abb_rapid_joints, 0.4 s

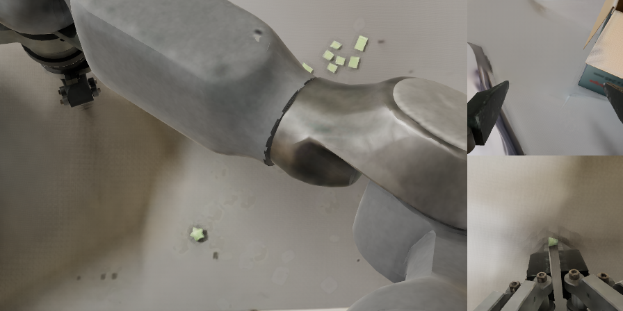R joints -19 76 -40 75 149 34 75, 402 53 10, -5 14 -99, -93 -36 0, 10. L joints 103 -46 -87 -86 -25 11 74, 289 580 254, 71 -39 -59, -47 -88 1, 88. Camera 146 -197 857, 21 8 -97, 3 -100 -8
T_ROB_R: MoveAbsJ [-18.5,76.0,-39.8,74.9,149.2,33.6,74.8], vmax, fine, tool0;
T_ROB_R: g_MoveTo 10.3;
T_ROB_L: MoveAbsJ [103.1,-45.7,-87.4,-85.7,-25.2,10.9,74.4], vmax, fine, tool0;
T_ROB_L: g_MoveTo 88.2;

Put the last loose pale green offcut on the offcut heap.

T_ROB_R: MoveAbsJ [-17.2,75.0,-39.7,78.0,149.2,35.4,77.5], vmax, fine, tool0;
T_ROB_R: g_MoveTo 6.2;
